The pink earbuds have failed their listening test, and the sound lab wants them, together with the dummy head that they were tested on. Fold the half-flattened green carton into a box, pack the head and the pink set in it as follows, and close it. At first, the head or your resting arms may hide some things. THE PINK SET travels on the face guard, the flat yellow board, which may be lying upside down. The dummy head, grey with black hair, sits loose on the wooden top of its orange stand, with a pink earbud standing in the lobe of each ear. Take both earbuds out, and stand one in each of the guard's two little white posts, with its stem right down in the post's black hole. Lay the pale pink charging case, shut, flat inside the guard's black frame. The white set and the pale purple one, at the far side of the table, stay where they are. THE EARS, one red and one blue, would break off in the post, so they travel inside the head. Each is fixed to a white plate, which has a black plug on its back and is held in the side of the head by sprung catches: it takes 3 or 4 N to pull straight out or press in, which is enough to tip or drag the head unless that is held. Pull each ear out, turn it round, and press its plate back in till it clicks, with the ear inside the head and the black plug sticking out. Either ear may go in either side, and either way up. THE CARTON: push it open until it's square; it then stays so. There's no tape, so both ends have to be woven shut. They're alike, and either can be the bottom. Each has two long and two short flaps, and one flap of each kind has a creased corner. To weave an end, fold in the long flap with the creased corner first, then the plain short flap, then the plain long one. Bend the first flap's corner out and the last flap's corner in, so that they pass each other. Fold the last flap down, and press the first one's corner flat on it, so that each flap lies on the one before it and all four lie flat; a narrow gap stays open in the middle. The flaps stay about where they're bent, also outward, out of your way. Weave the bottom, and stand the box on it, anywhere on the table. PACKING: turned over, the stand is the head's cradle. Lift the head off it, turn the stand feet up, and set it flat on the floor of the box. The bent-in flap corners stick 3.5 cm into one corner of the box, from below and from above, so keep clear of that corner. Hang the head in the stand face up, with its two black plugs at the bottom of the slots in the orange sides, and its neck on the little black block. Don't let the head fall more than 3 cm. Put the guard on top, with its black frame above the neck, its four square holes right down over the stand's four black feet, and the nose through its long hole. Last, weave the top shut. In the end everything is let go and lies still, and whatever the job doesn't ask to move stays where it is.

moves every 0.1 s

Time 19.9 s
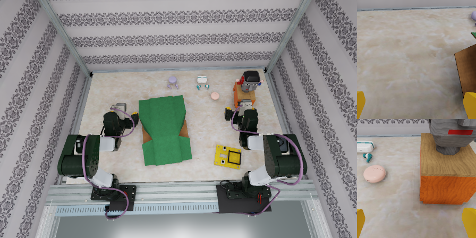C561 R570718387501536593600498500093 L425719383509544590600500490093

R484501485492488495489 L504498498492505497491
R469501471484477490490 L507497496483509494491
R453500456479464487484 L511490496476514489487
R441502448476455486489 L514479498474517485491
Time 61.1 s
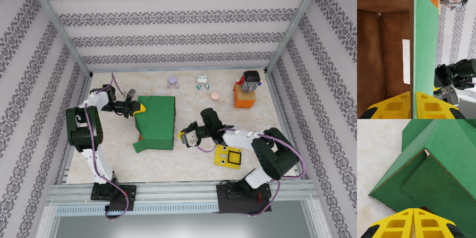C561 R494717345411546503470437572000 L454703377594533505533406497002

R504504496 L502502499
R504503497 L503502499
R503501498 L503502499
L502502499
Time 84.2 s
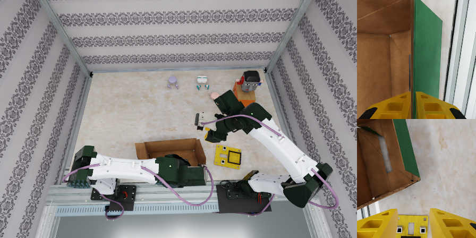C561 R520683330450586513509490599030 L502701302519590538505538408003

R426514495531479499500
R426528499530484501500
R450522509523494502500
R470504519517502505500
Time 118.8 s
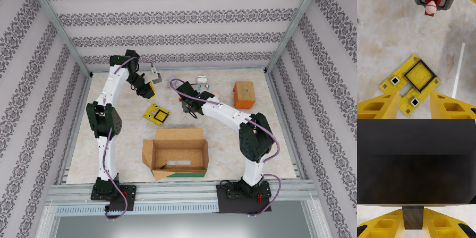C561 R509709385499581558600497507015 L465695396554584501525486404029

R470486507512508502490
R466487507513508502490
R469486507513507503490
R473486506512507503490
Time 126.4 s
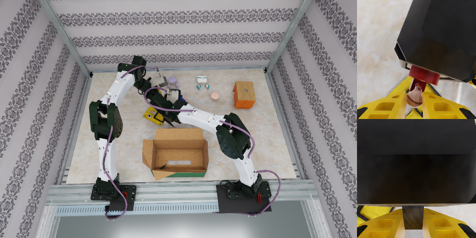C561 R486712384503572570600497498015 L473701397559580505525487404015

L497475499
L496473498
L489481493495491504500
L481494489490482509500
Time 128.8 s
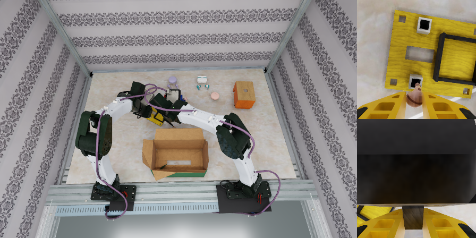C561 R486712384503572570600497498015 L452726387520593530591493460015

L500501500
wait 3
L499500500
L498500500
L498500500
L498500500
L498503500
L498505500
L499507499
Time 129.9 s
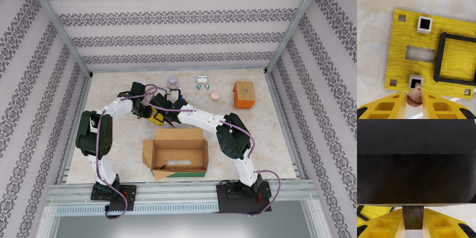C561 R486712384503572570600497498015 L452727387520593530591493460015

L499508500
L500509500
L500509501
L500508501
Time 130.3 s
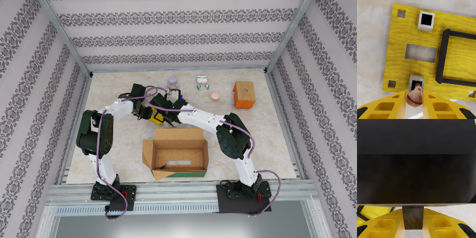C561 R486712384503572570600497498015 L452730386520593530591493460015

L499508501
L499505501
L499503501
L500503500
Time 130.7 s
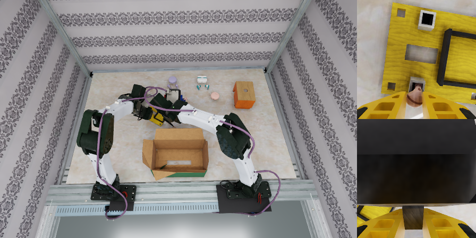C561 R486712384503572570600497498015 L452731387520593530591493460015

L500503500
L499503500
L499503500
L500503499
L500503499
L500503499
L500503499
L500503499
L500503499
L500503499
L500503499499500500505
L500503499499500500505
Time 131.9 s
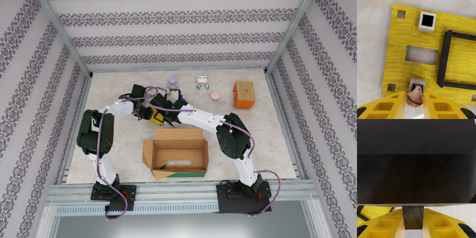C561 R486712384503572570600497498015 L452731387520593530591494460017

L500502499
L500497500
L500493502
L500493502
L500493502501500500508
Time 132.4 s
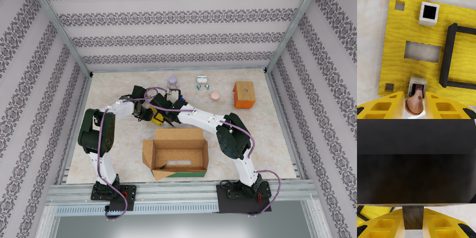C561 R486712384503572570600497498015 L452733386519594529592493460021

L500493502501500500508
L500493502
L500493502
L500493502
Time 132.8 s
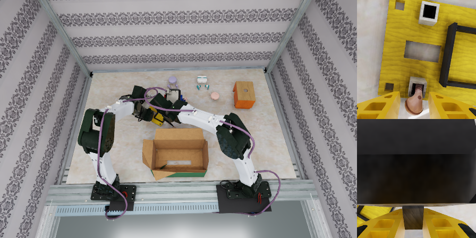C561 R486712384503572570600497498015 L452733386519594528592493460027

L501493502
L500481501
L499469500
L498460498
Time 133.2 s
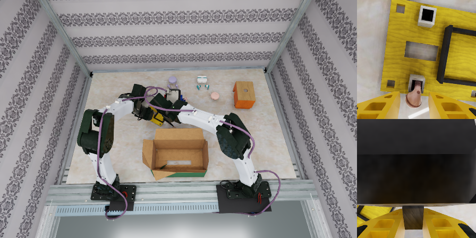C561 R486712384503571570600497498015 L452729386519594528592493460027

L498455497
L504457500500518496505
L511461504498536493505
L518464507500551487507
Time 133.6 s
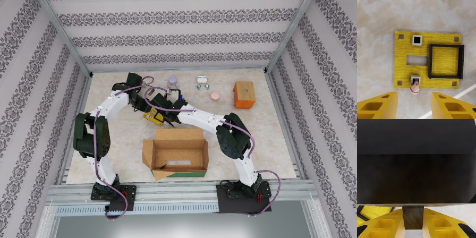C561 R486712384503571570600497498015 L454711391528591531583493445032

L524473505500559483505
L529485497502562480508
L532486494505563476505
L533480494512560471508
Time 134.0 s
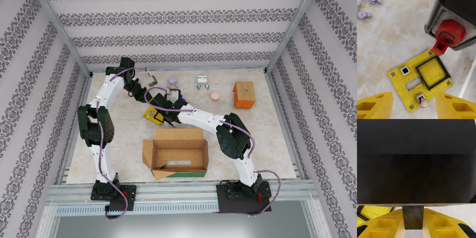C561 R486712384503571570600497498015 L460700398554582516539491408041

L533474496518557466505
L525485491512541472500
L517496486504525480500
L511505483496513488500
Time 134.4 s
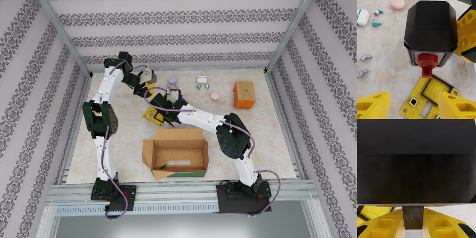C561 R486712384503571570600497498015 L466693399573568504501505400045

L508507488494507491500
L506509492494504493500
L505510495494502494500
L503510496494501495500
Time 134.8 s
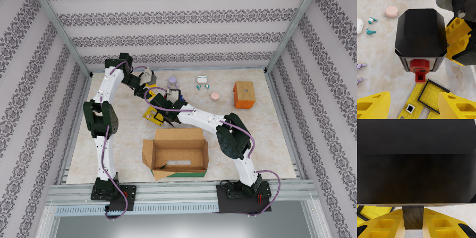C561 R486712384503571570600497498015 L467693397576565500496504400045

L502509497494500497500
L500507497495500499500
L499504498497499500500
L499501499
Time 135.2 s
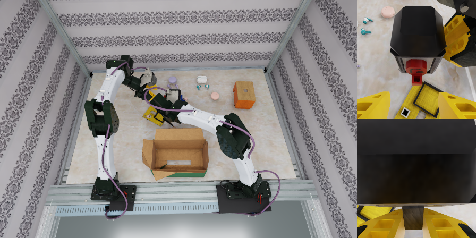C561 R486712384503571570600497498015 L468695396578563497496500400045

hold
hold
hold
L499498501
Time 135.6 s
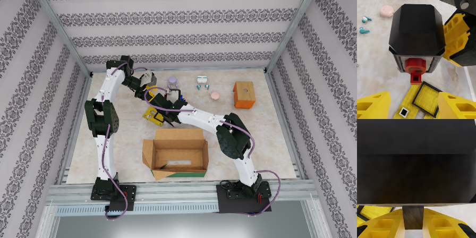C561 R486712384503571570600497498015 L468695396578563496496499400045

L499498501
L500497501
L500497501
L500496502
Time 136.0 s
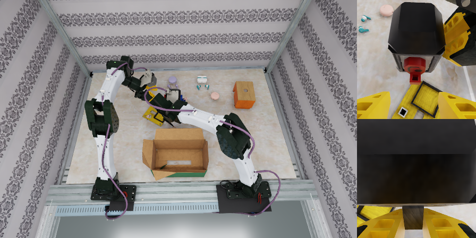C561 R486712384503571570600497498015 L468696396578563496496498400045

L500496501
L500496501
L500496500
L499496500
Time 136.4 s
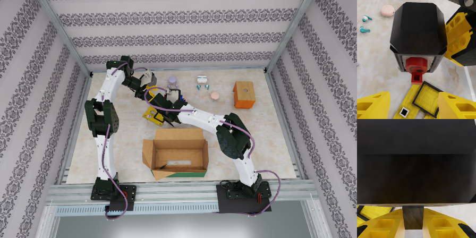C561 R486712384503571570600497498015 L468696397578563496497499400045

L499496499
L500496499
L507504498502501499500
L513511498502502498500
L515513498501502498500
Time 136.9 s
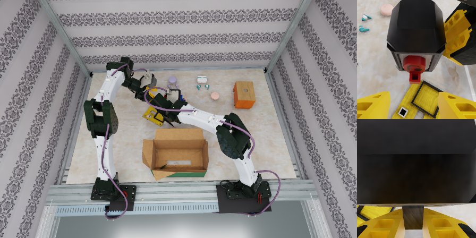C561 R486712384503571570600497498015 L468698396578563497497499400045

L517512501502501498500
L520509501502501497500
L520507501502501497500
L518504502502501498500
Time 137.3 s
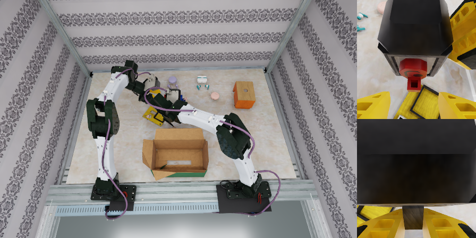C561 R486712384503571570600497498015 L472702396578562497497499400045

L516502502502501498500
L513501501
L512502500
L513502499
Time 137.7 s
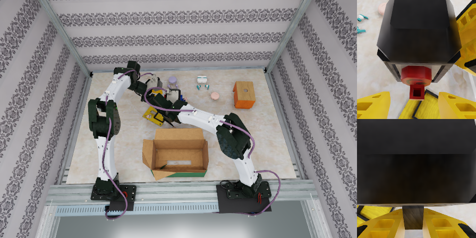C561 R486712384503571570600497498015 L474703396578562498497500400045

L513503499
L513502498
L510500499
L508498499
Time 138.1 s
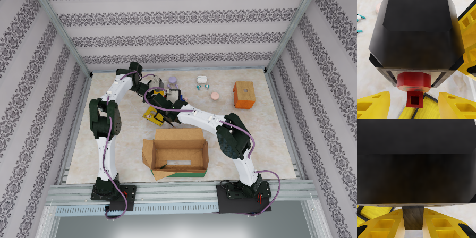C561 R486712384503571570600497498015 L476705396579562497497499400045

L506497500
L506498499
L506498499
L506498499
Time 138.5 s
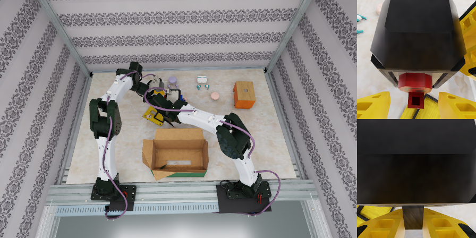C561 R486712384503571570600497498015 L476705396579562497497499400045

L505498499
L504498499
L502498500
L501498500
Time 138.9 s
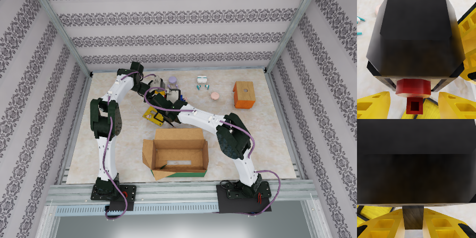C561 R486712384503571570600497498015 L477705395579562497496500400045

L500498500
L500498500
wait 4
L500499500500500499460
L500499500500500500460
L500500500500500500472
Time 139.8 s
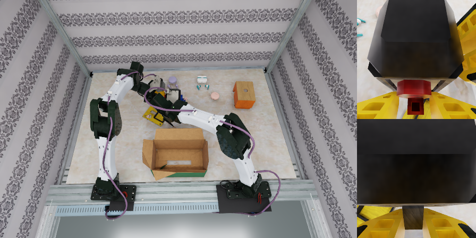C561 R486712384503571570600497498015 L477704396579561497496500400029

L500500500500500500472
L500500500500500500472
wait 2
R502501500 L497501501
R504501501499501499490 L495501501
R506501501 L493502502500499501490
R508501501499502498490 L493503502
R509502501499502497490 L491503502500499502490
R510502500499502497490 L489504503500499503490
R512502500499502496490 L487505503500498503490
R513503500499503495490 L485505504500498504490
R513502500499503496490 L478503502500499502490
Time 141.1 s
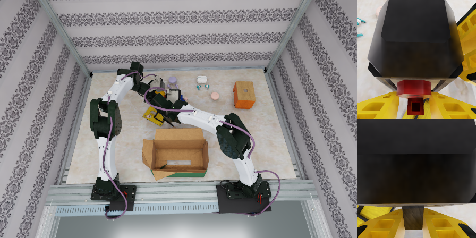C561 R486712384503571570600497498015 L477704396579561497496501400029

R513503500499503496490 L471500500500501500490
R505502499499500498490 L460500501
R497501497499498501490 L456500501
R496501497 L455504492499499498490
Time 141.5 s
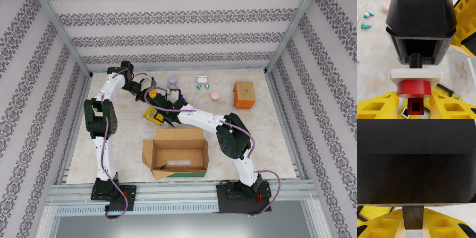C561 R486712384504571570600497498015 L465702397579561500498503400029

R497500498 L454512481497498497490
L445520464495493496490
L438519456497488494490
L434516454501484493490
